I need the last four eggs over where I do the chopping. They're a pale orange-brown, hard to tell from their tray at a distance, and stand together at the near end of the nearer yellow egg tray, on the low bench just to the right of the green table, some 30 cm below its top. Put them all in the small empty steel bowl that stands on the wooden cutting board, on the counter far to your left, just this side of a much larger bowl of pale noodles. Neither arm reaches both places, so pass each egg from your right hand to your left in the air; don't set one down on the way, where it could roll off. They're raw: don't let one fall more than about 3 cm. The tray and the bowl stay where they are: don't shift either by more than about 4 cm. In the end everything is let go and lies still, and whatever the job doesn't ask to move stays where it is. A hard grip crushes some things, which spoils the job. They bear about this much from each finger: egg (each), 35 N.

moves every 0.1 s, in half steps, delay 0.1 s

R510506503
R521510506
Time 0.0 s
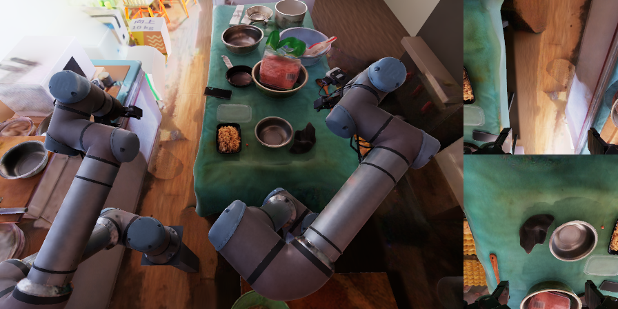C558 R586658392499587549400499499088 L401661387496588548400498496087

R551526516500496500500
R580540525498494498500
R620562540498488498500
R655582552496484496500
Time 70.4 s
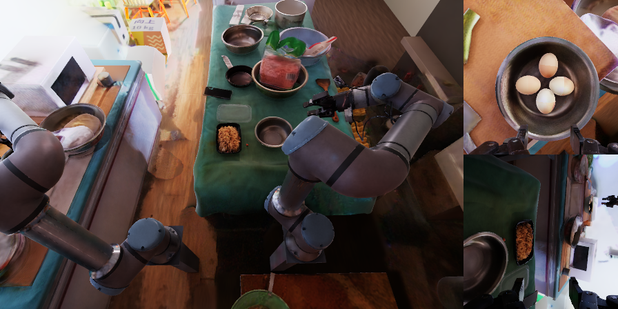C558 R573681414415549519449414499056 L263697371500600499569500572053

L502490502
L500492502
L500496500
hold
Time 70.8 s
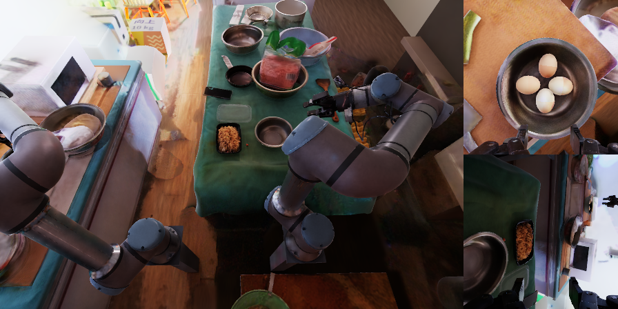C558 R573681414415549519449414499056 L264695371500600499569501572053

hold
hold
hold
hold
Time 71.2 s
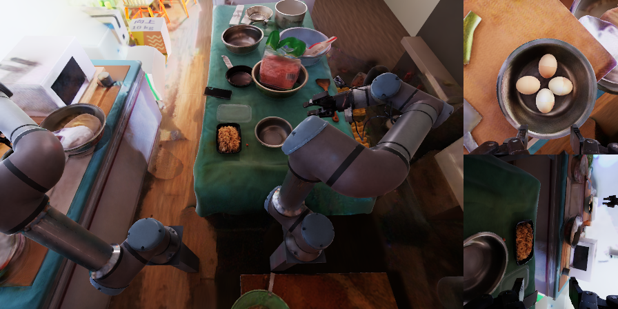C558 R573681414415549519449414499056 L264695371500600499569501572053

hold
hold
hold
hold
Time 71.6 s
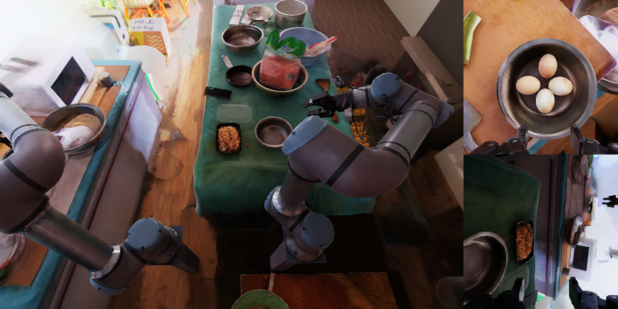C558 R573681414415549519449414499056 L264695371500600499569501572053

hold
hold
hold
hold
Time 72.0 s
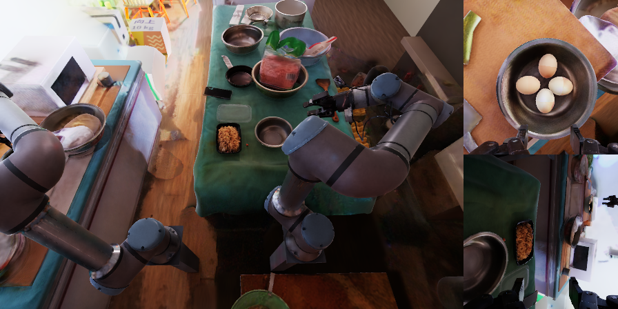C558 R573681414415549519449414499056 L264695371500600499569501572053

done
